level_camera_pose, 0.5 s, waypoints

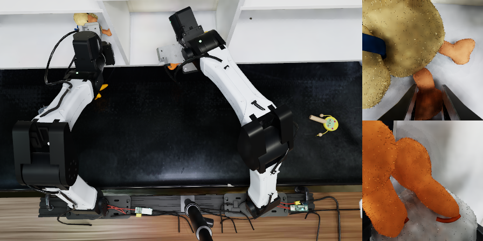R 33 740 410, -6 89 46, -19 -46 86, 69. L -256 769 453, -10 59 80, 99 0 12, 21. Camera 880, 1 97 25, 100 -1 0
R508685352494589546481454586069 L436692363490559580599500512021

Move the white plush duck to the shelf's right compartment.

R508682351495588548482452586044 L437693364492560580600500510000
